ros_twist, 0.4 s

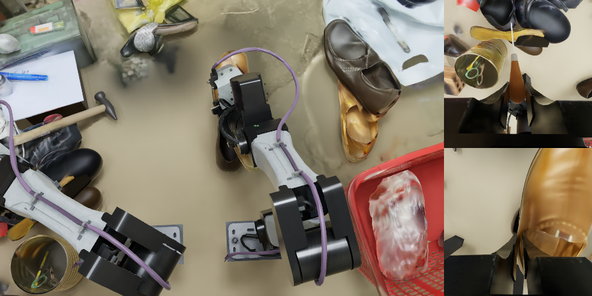R 240 -64 195, 46 32 -83, 43 -90 -11, 8. L 91 305 260, 15 22 -96, 77 -64 -3, 26. Camera -80 -31 1245, 26 -1 -97, -5 -100 0

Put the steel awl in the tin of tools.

right_twist: {linear: {x: -0.001, y: 0.031, z: 0.008}, angular: {x: -0.07, y: 0.00, z: 0.36}}
right_gripper: {position: 0.000}
left_twist: {linear: {x: -0.102, y: 0.043, z: 0.029}, angular: {x: -0.16, y: 0.14, z: 0.19}}
left_gripper: {position: 0.000}
